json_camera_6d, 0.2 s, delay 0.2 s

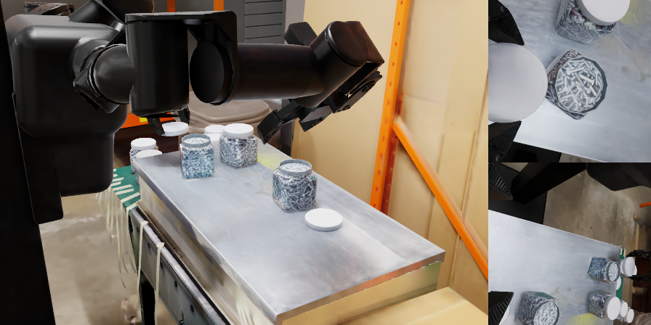R 68 -52 1054, -43 45 78, 78 -25 57, 103. L -207 -91 1581, 33 94 11, -67 31 -67, 90. Camera 813, 0 -92 -39
{"right": {"position": [0.068, -0.052, 1.054], "rotation": [-0.453, -0.857, 0.248, 0.783, -0.248, 0.571], "gripper": 0.103}, "left": {"position": [-0.207, -0.091, 1.581], "rotation": [0.666, -0.152, -0.730, -0.669, 0.311, -0.675], "gripper": 0.090}}

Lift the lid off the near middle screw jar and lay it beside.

{"right": {"position": [0.068, -0.052, 1.054], "rotation": [-0.453, -0.857, 0.248, 0.783, -0.248, 0.571], "gripper": 0.103}, "left": {"position": [-0.223, -0.039, 1.609], "rotation": [0.686, -0.145, -0.713, -0.659, 0.293, -0.693], "gripper": 0.072}}
